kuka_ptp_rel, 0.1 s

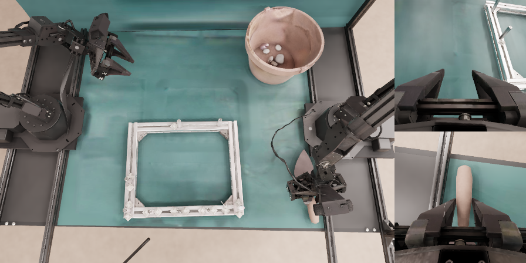R joints 45 -6 61 -127 -36 83, -237 -364 34, -46 -19 -87, -16 98 -12, 26. L joints 64 -13 57 107 -56 -68, 160 210 123, -13 -82 -56, -98 4 18, 45. Camera -302 -6 895, 31 -1 -95, 2 -100 1

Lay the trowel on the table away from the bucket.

R: PTP_REL {A1 0.11, A2 0.57, A3 0.09, A4 0.81, A5 0.43, A6 -0.83}
R: GRIP(0.0)
L: GRIP(45.5)
